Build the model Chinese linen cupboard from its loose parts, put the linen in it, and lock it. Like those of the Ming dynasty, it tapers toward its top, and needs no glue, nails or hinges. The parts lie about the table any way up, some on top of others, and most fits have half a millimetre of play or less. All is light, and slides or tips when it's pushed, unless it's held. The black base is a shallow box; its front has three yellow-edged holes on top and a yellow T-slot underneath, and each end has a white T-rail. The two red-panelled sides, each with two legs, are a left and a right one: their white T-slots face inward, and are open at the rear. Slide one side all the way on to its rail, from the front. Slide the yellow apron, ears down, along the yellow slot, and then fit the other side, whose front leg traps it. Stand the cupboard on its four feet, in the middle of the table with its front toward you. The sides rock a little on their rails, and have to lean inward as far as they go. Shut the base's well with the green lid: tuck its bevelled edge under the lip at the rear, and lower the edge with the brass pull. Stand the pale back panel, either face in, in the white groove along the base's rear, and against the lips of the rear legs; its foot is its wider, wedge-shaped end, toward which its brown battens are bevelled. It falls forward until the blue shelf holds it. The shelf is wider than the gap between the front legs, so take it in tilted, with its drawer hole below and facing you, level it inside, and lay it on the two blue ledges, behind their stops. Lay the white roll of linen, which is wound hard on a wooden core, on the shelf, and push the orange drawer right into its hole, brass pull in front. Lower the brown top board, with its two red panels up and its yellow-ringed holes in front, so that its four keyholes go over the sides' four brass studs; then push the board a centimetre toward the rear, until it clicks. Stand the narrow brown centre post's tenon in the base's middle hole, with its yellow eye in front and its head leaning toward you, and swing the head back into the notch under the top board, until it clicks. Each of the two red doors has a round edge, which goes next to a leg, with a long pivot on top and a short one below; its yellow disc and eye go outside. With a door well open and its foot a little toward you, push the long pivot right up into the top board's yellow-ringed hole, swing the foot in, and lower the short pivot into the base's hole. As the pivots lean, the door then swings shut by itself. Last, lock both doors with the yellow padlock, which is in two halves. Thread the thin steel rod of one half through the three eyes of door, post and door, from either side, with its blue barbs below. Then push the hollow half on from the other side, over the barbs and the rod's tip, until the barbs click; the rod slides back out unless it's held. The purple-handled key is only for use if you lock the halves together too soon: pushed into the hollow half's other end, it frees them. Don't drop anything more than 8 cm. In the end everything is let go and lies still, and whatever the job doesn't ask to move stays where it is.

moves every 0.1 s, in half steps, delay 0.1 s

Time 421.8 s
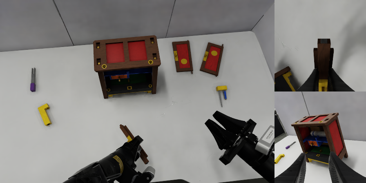C568 R545624282430505571569529566030 L500661267543582537448557436011

L547458512492472453490
L545458518492472453490
L542456522492470453490
L538454525492470453490
